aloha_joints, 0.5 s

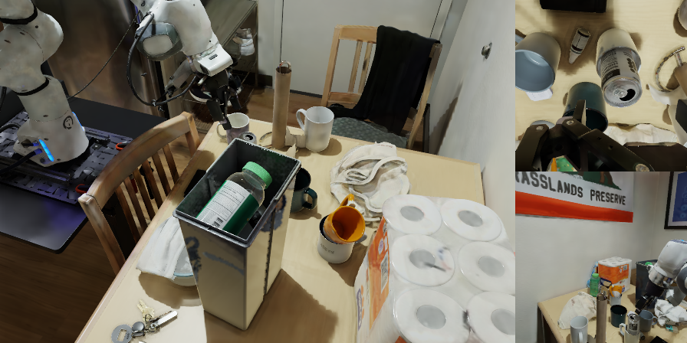R joints 6 -2 5 -146 -6 164 10, 525 107 215, 34 3 -94, -10 99 0, 88. Camera 871 -717 891, -23 68 -70, 95 33 1
[0.106, -0.037, 0.092, -2.553, -0.110, 2.862, 0.180, 1.00]

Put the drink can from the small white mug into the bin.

[0.103, -0.015, 0.092, -2.532, -0.122, 2.862, 0.191, 1.00]
